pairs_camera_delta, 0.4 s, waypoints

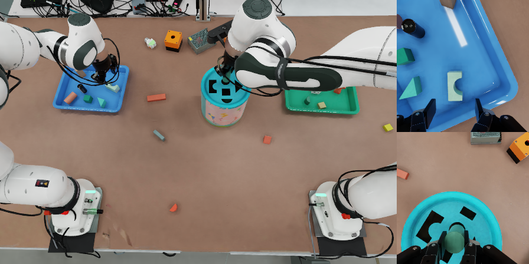R 111 -230 907, -8 18 98, 85 -50 16, 30. L -412 -250 1101, -7 33 94, 51 -80 31, 62. Camera 1024, -2 -36 -93

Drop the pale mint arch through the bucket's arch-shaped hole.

R: position x=+2 y=+1 z=-2 rotation rx=+0.1 ry=+0.2 rz=+0.0 grip=-29 | L: position x=-7 y=+6 z=+3 rotation rx=+1.1 ry=-0.8 rz=-1.6 grip=-1
